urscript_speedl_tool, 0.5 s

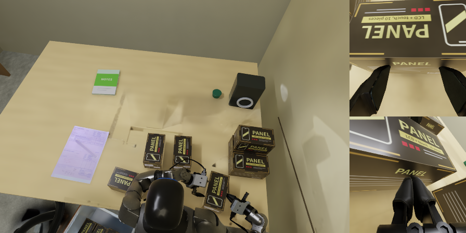R 276 1054 219, -65 39 66, 44 -50 74, 0. L 172 1052 249, 76 61 -21, -30 4 -95, 67. Camera 1121, 2 85 53, 100 -2 0

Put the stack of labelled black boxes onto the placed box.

speedl(in_tool([0.134, 0.122, 0.046, -0.09, 0.31, -0.13]), a=5) # right
rq_move(255) # right
speedl(in_tool([0.061, -0.074, -0.158, 0.08, 0.12, -0.03]), a=5) # left
rq_move(50) # left
